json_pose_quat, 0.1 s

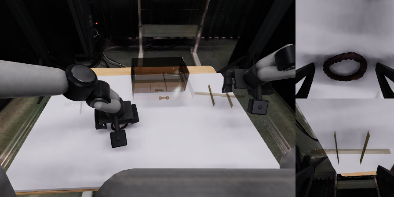R 444 -261 120, 40 -5 -92, 11 99 0, 90. L 362 161 34, 17 4 -98, -22 98 0, 89. Base. Camera 63 60 475, 69 0 -72, 0 -100 1
{"right": {"position": [0.444, -0.261, 0.120], "rotation": [0.204, 0.056, 0.977, -0.013], "gripper": 0.090}, "left": {"position": [0.362, 0.161, 0.034], "rotation": [0.089, -0.111, 0.990, 0.012], "gripper": 0.089}, "base": [0.000, 0.000, 0.000]}

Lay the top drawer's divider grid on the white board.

{"right": {"position": [0.441, -0.262, 0.122], "rotation": [0.204, 0.057, 0.977, -0.011]}, "left": {"position": [0.363, 0.161, 0.034], "rotation": [0.089, -0.111, 0.990, 0.011], "gripper": 0.090}}
